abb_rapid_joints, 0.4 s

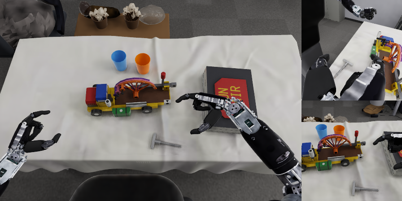R joints -36 -50 29 -96 -33 1 38, 334 -134 178, -30 89 -34, 93 35 10, 94, tips 30 -21 144, 19 94 140, 2 26 75, -14 30 76, -32 34 79. L joints 15 70 -6 -110 30 -28 12, 312 284 162, 42 -91 5, 82 41 40, 69, tips -16 3 143, -7 93 137, 6 33 70, 22 35 69, 39 39 69. Camera 112 -23 772, 42 0 -91, -1 -100 0
T_ROB_R: MoveAbsJ [-35.8,-49.6,29.2,-96.2,-33.4,0.7,38.2], vmax, fine, tool0;
T_ROB_R: g_MoveTo 93.8;
T_ROB_R: Set_thumb [29.8,-21.4,143.6];
T_ROB_R: Set_index [18.9,94.4,139.8];
T_ROB_R: Set_middle [1.8,26.4,74.7];
T_ROB_R: Set_ring [-14.4,29.6,76.1];
T_ROB_R: Set_little [-31.7,33.7,78.9];
T_ROB_L: MoveAbsJ [15.5,70.0,-6.3,-109.8,30.0,-27.7,12.2], vmax, fine, tool0;
T_ROB_L: g_MoveTo 68.6;
T_ROB_L: Set_thumb [-16.1,3.4,142.6];
T_ROB_L: Set_index [-6.6,93.2,137.3];
T_ROB_L: Set_middle [5.7,33.1,69.6];
T_ROB_L: Set_ring [22.1,34.6,68.6];
T_ROB_L: Set_little [38.7,38.7,69.4];

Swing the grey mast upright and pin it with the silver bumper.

T_ROB_R: MoveAbsJ [-40.7,-49.5,32.6,-94.5,-33.6,6.2,41.8], vmax, fine, tool0;
T_ROB_R: g_MoveTo 89.2;
T_ROB_R: Set_thumb [29.7,-20.0,144.0];
T_ROB_R: Set_index [18.8,93.4,140.2];
T_ROB_L: MoveAbsJ [17.6,69.1,-3.0,-107.7,33.7,-31.7,10.6], vmax, fine, tool0;
T_ROB_L: g_MoveTo 75.3;
T_ROB_L: Set_thumb [-16.1,3.7,142.6];
T_ROB_L: Set_index [-6.6,93.0,137.4];
